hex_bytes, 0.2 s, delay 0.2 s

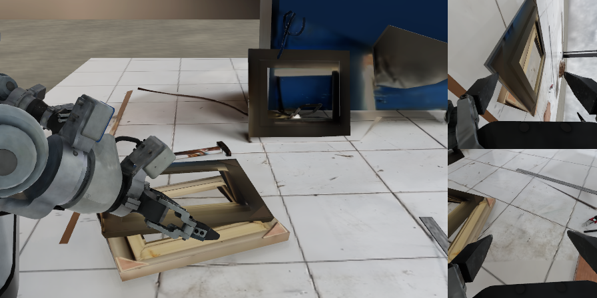R -37 356 608, 66 58 48, 59 -1 -81, 101. L -338 461 1193, 88 42 -21, 36 -90 -24, 88. Camera 599, 0 37 93, 100 0 0

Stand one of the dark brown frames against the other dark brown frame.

8008008008008008000007D375E86A8167E77F921D
